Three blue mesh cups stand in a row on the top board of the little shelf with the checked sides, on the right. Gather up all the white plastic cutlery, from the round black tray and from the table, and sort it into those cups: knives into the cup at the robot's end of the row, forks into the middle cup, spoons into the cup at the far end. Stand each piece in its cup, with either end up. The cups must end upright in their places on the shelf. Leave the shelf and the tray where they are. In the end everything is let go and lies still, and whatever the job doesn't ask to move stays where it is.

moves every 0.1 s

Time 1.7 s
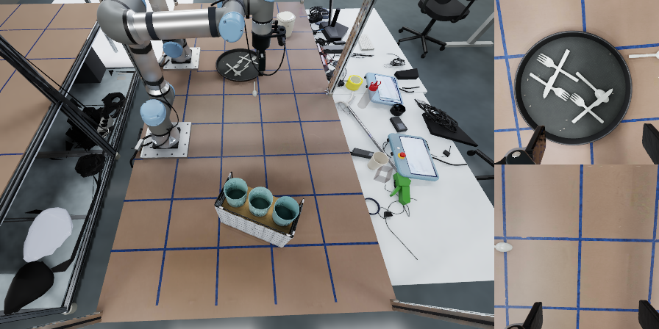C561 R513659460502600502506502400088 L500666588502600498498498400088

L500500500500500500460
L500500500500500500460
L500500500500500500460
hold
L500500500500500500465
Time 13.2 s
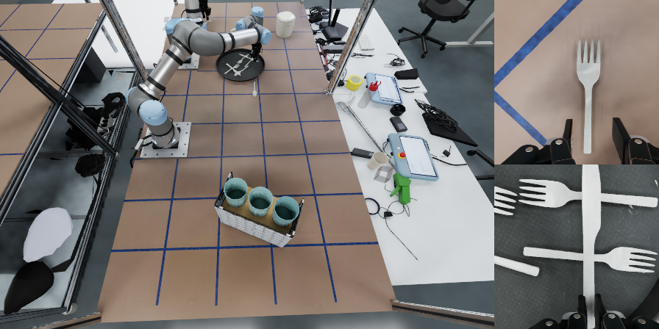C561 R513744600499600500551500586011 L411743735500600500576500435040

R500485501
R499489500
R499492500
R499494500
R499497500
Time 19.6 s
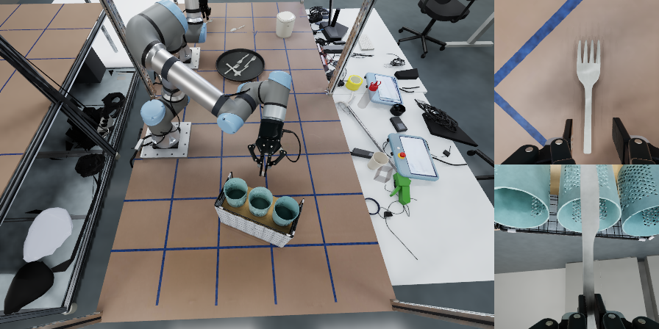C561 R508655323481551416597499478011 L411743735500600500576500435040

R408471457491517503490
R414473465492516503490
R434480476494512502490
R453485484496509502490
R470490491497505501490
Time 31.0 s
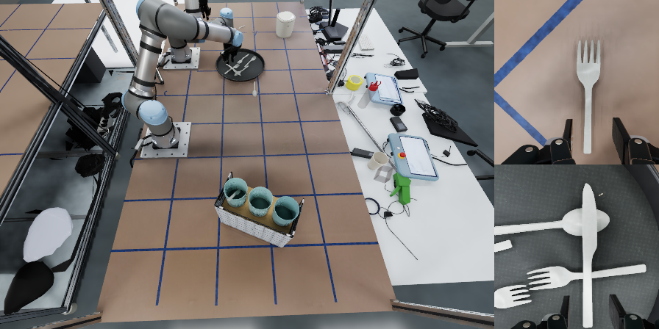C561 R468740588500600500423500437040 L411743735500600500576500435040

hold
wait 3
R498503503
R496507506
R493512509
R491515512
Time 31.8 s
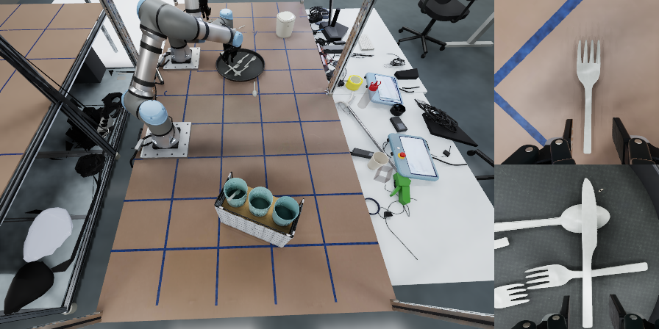C561 R467742589500600500423500437040 L411743735500600500576500435040

R490516513
R491516513
R492514511
R494512508
R496511505
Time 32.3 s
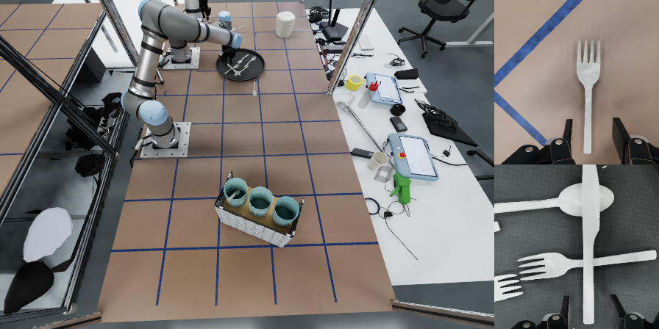C561 R465747592500600500423500437040 L411743735500600500576500435040

R498509503
R499507502
R500505501500499500460
R500503501500499500460
R500502500500499500460
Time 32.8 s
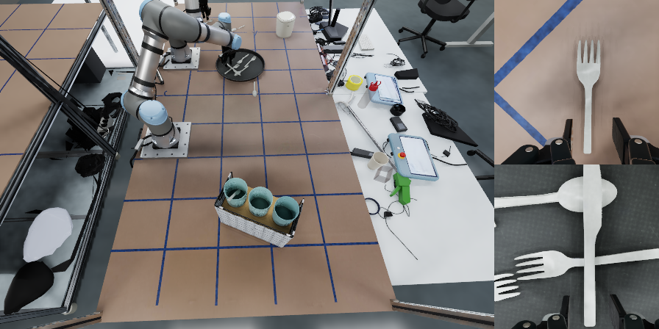C561 R464749592500600500423500436034 L411743735500600500576500435040

hold
R500500500500500500471
R500500500500500500486
R500494500500500500489
R500488500500500500489
R500482500500500500489
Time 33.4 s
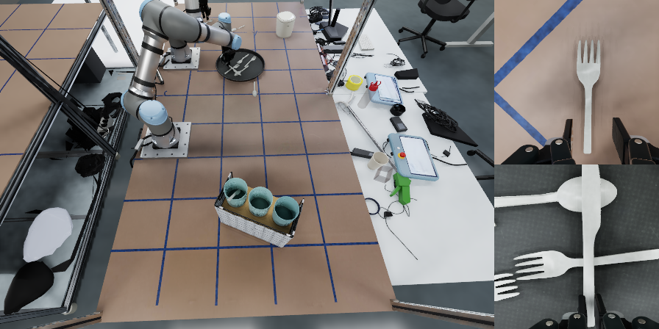C561 R464748592500600500423500436011 L411743735500600500576500435040

R500476500
R500473501
R500474501
R500480501
R500485501
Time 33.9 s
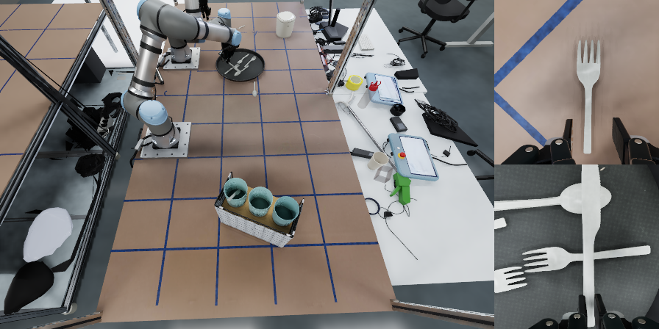C561 R464742592500600500423500436011 L411743735500600500576500435040

R500490501
R500493500
R500495500
R500496500
R500497500
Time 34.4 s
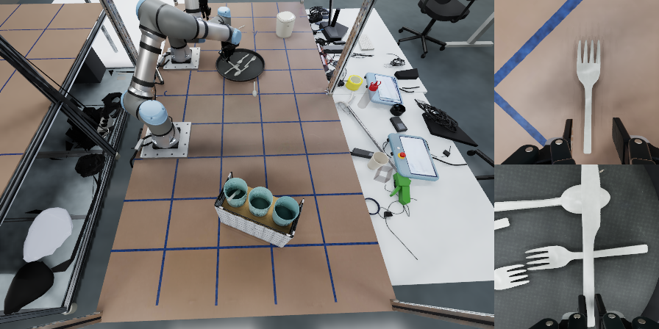C561 R464741592500600500423500436011 L411743735500600500576500435040

R500498500
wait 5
R504500498500501500490
R513499493500505499490
R528496484499510497490
R548492472499517494490
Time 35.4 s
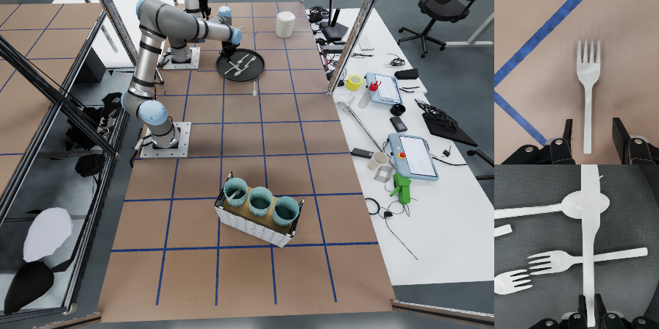C561 R467740591501600500421501439011 L411743735500600500576500435040

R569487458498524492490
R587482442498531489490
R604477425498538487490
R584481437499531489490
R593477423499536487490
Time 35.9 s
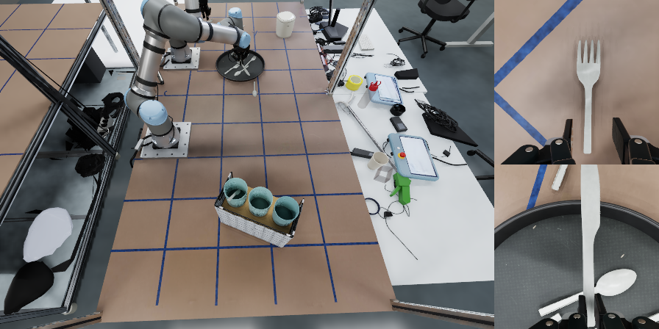C561 R491735575511599496407509465010 L411743735500600500576500435040

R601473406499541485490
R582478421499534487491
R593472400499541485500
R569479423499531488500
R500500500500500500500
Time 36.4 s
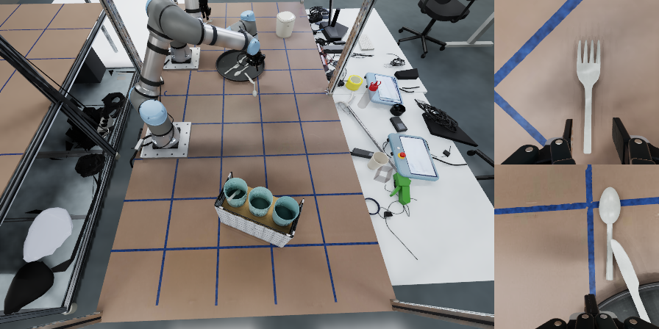C561 R517728551522597489402522501000 L411743735500600500576500435040

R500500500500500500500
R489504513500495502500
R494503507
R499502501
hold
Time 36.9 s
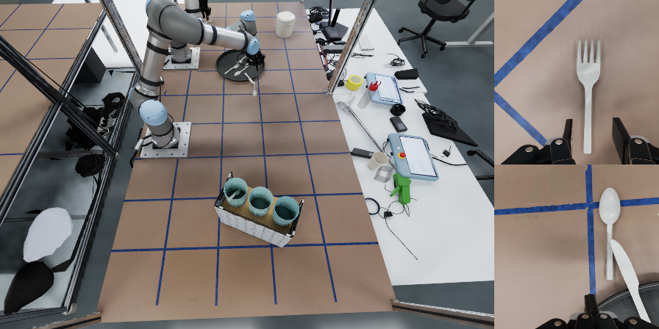C561 R515728553521597490402521499000 L411743735500600500576500435040

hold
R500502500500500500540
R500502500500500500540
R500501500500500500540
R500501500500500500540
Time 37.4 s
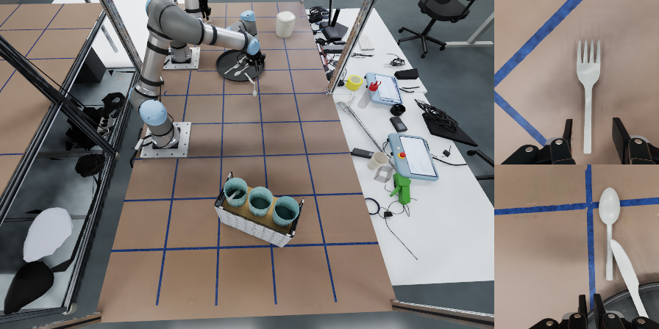C561 R515728553521597490402521499018 L411743735500600500576500435040

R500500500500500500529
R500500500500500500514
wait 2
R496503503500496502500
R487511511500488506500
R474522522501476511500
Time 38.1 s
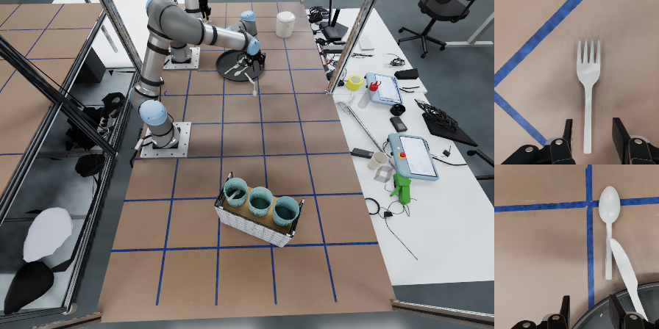C561 R514729554520598490402519495040 L411743735500600500576500435040

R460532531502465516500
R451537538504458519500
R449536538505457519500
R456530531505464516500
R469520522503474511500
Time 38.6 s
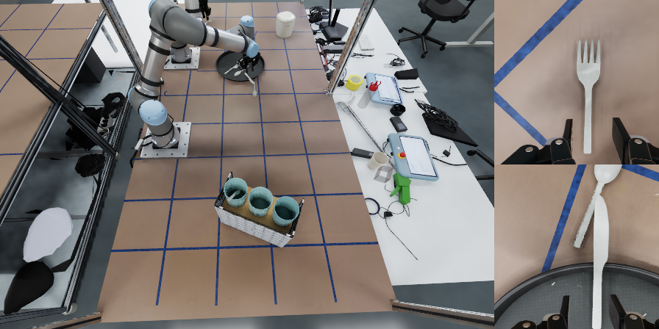C561 R501739563505600498409503459040 L411743735500600500576500435040

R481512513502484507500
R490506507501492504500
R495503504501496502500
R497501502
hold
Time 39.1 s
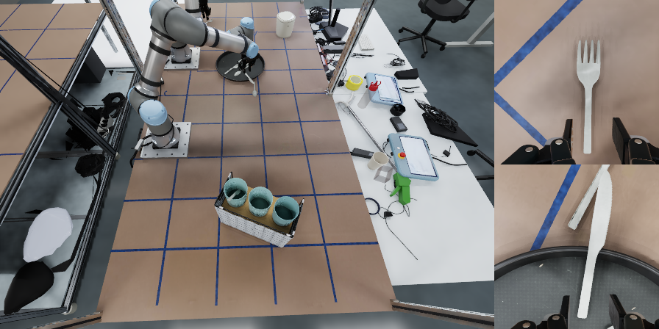C561 R498741566500600500414500450040 L411743735500600500576500435040

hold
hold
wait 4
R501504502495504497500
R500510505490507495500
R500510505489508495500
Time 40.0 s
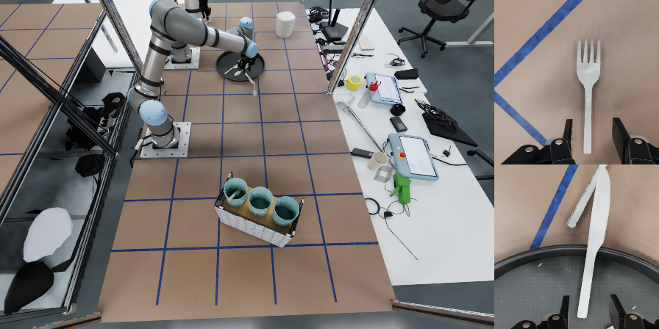C561 R497742566502600497413500451040 L411743735500600500576500435040

R500515506486509494500
R499516507485510493500
R500515506486509494500
R500515505489507495500
R500515503493505497500
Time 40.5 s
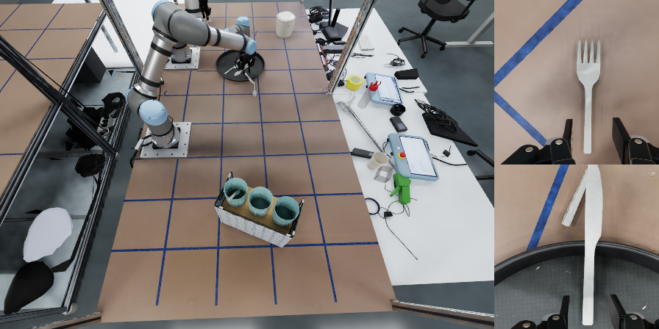C561 R497746568507598483408500460040 L411743735500600500576500435040

R500512501496503498500
R500510501
R500507500499501500460
R500504500500500500460
R500503500500500500460
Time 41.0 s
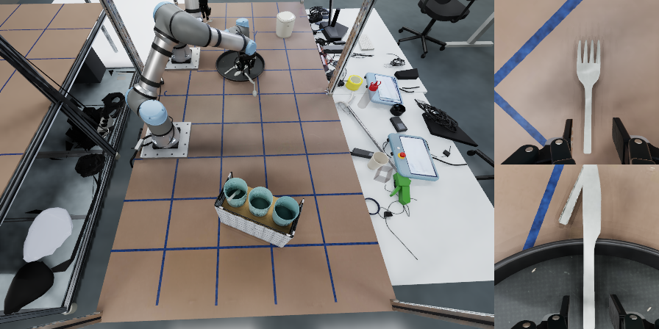C561 R497749568508598481408500462035 L411743735500600500576500435040

R500502500
R500502500500500500471
R500501500500500500486
R500495500500500500489
R500489500500500500489
R500483500500500500489
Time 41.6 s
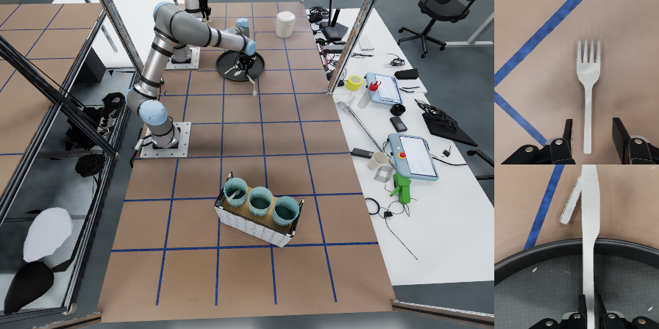C561 R497749568508598481408500462011 L411743735500600500576500435040

R500477500
R501472501
R501473501
R501479501
R501485501
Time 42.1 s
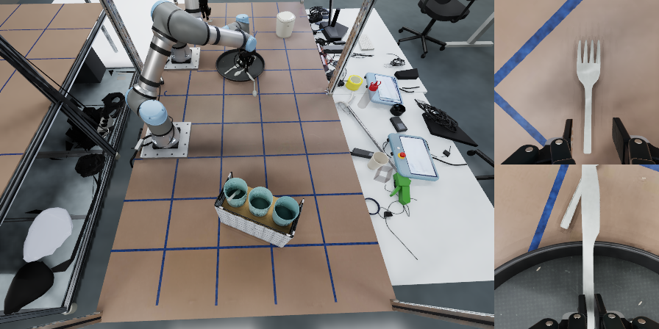C561 R497743568508598481408500462011 L411743735500600500576500435040

R501489501
R501492501
R501494501
R500497501
R500499500
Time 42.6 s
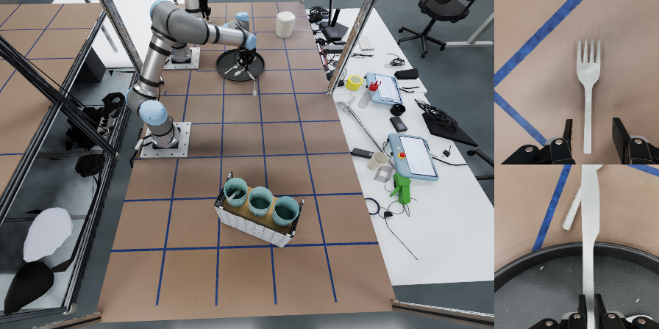C561 R497741568508598481408500462011 L411743735500600500576500435040

hold
hold
hold
R500502500
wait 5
R502501497
R510498491499504498490
R522494480499509496490
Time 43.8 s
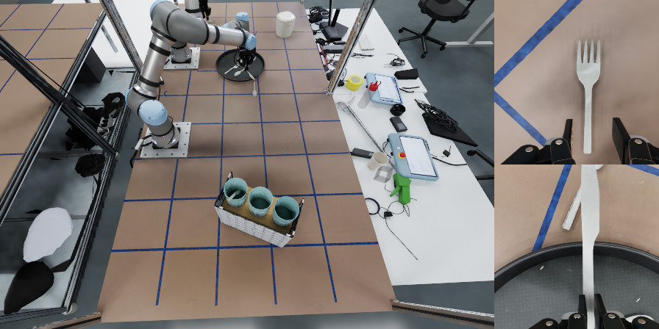C561 R498741568508598481407501462011 L411743735500600500576500435040

R539489465499515493490
R555482449499522490490
R569474432500529486490
R581468414500536483490
R589463395499542479490
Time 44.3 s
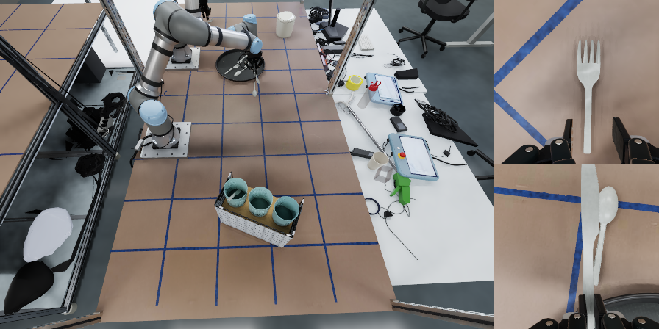C561 R514736552514596477402511485011 L411743735500600500576500435040

R571469414499534483490
R573465400499538481490
R575460384499542478490
R559467404499534482490
R563460382499541478490
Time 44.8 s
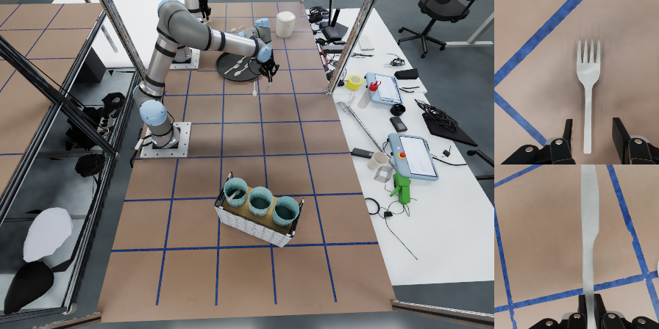C561 R537727522522592469408530524011 L411743735500600500576500435040

R545469411499531484490
R549461386499538479490
R550453360498546475490
R540460382499538479490
R538452356498546474490
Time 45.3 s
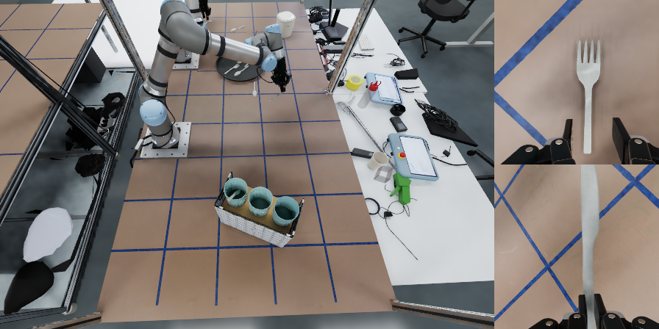C561 R553716488527587458433548557011 L411743735500600500576500435040

R525463392498534480490
R521455366497542475490
R514464397498532481490
R508454368496540475490
R504464398497531480490
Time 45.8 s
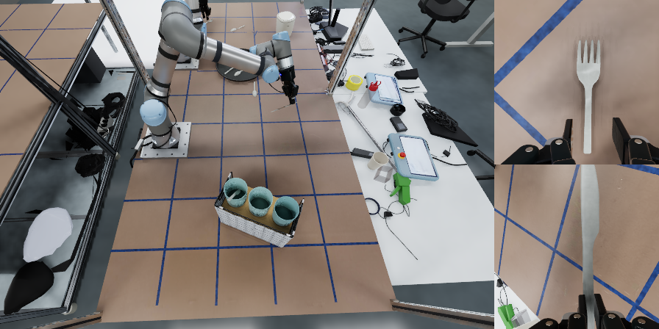C561 R560705453527579446471561574011 L411743735500600500576500435040

R496453369495540474490
R495463399496531480490
R484453371494539474490
R485463401496530480490
R473453375493538473490
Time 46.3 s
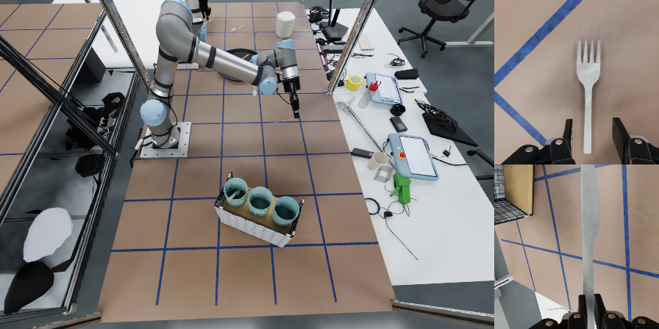C561 R558693419523571433514566574011 L411743735500600500576500435040

R476462404495530479490
R462453381492538473490
R468463409494529479490
R453453388491536474490
R437446375488542469490
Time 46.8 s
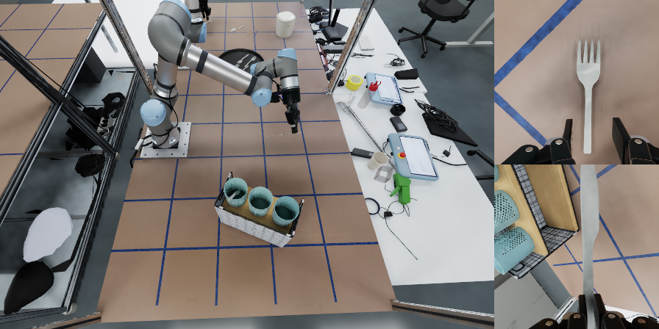C561 R549681387514562422553561558011 L411743735500600500576500435040

R445455397490535474490
R430449389487539471490
R446462421490528478490
R432456413487532475490
R420452410485535473490
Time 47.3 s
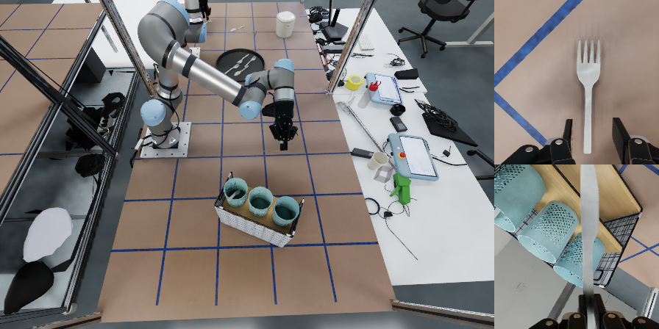C561 R532668356499551414584547526011 L411743735500600500576500435040

R433461427487529478490
R422457425485531476490
R416457429483532475490
R409455431482533474490
R407456436481532475490
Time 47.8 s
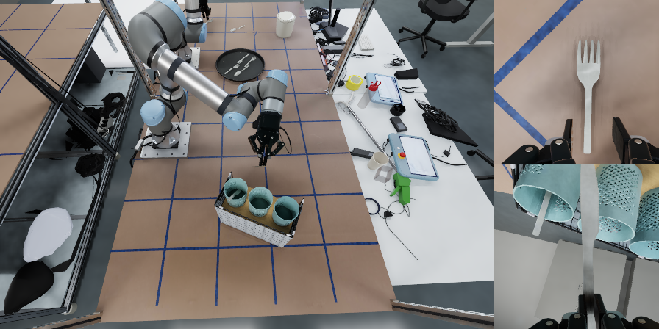C561 R509656333481539410596524490011 L411743735500600500576500435040

R412460446482529477490
R422465456483525481490
R436472467486520485490
R453479478490515489490
R469485486493509493490
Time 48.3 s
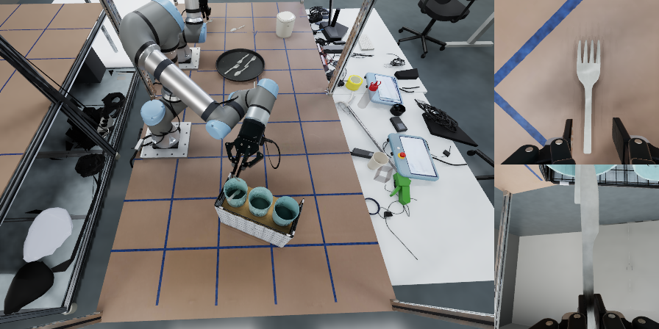C561 R488647320466531411593503465011 L411743735500600500576500435040

R482490493496505496490
R490494496498503497490
R494496498
R496497499
R497497500
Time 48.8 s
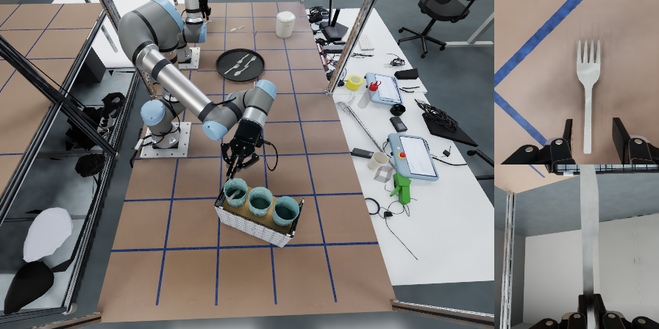C561 R485646319463530412592499461011 L411743735500600500576500435040

R498497500
R499498500
hold
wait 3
R502519500
R503559502
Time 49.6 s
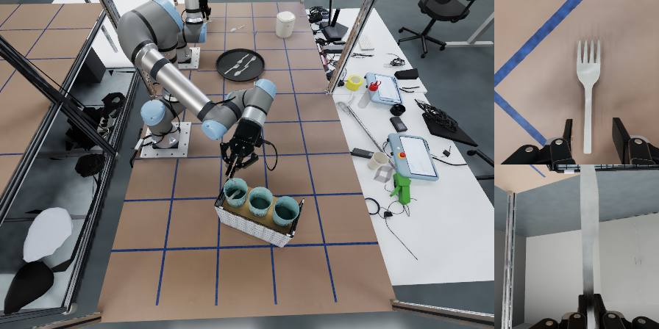C561 R484646319463530412592498461011 L411743735500600500576500435040

R501598507
R499608510
R497587510
R497559508
R497533505
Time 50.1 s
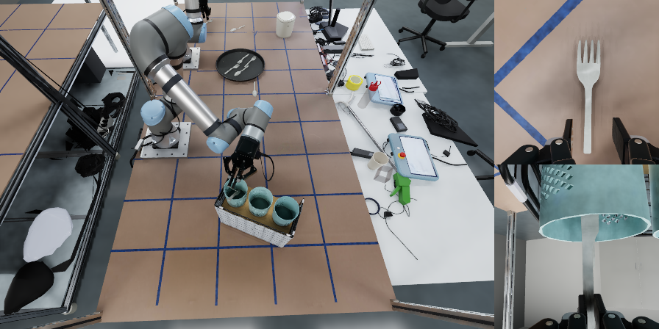C561 R484671320463530412592498461011 L411743735500600500576500435040

R499518503
R499509502
R500505501
R500503501
hold
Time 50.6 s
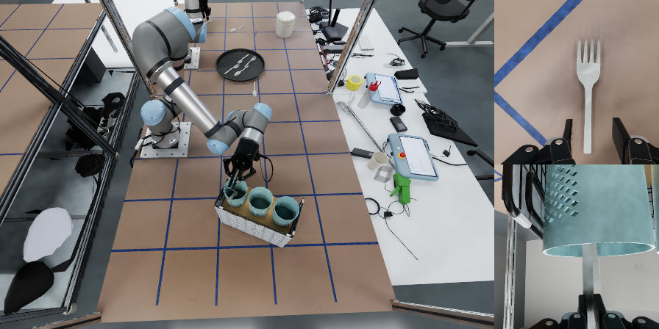C561 R484674321463530412592498461011 L411743735500600500576500435040

hold
hold
hold
hold
R500499500500500500529
R500499500500500500529
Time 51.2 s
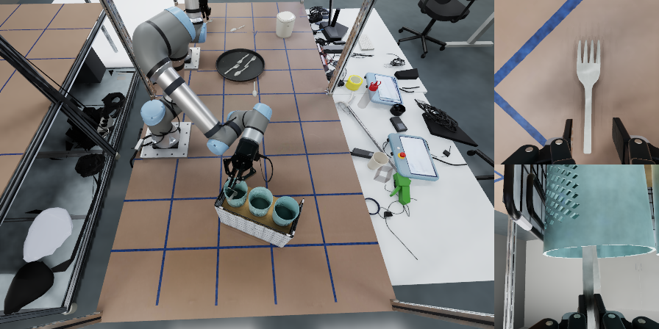C561 R484674321463530412592499461011 L411743735500600500576500435040

R501494502504500499529
R502488504508500497529
R503485505510500495522
R503482507513500494507
R502480508514500493500
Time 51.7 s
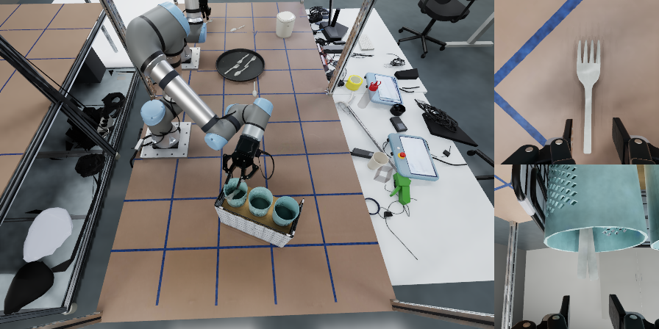C561 R485671322464537414592499461040 L411743735500600500576500435040

R502481508514500493500
R501485506511500495500
R500490504507500496500
R500494502504500498500
R500497501
